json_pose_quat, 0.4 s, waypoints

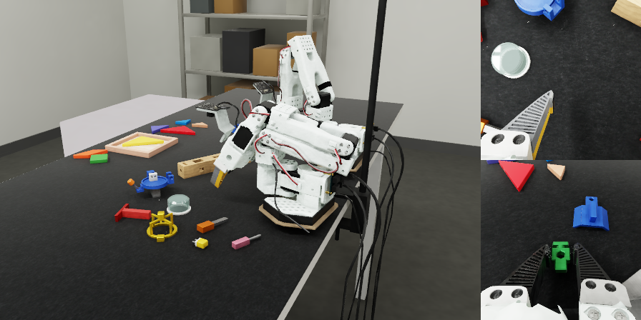R 232 -215 20, 83 -31 -47, -35 -94 1, 17. L 123 110 38, 51 3 -86, 1 -100 -3, 110. Camera -224 738 340, 42 -84 -35, -89 -45 0
{"right": {"position": [0.232, -0.215, 0.020], "rotation": [0.095, 0.844, -0.148, 0.507], "gripper": 0.017}, "left": {"position": [0.123, 0.110, 0.038], "rotation": [0.013, -0.964, 0.001, -0.267], "gripper": 0.110}}

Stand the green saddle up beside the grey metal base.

{"right": {"position": [0.201, -0.216, 0.030], "rotation": [0.066, 0.926, -0.186, 0.323], "gripper": 0.000}, "left": {"position": [0.121, 0.110, 0.036]}}
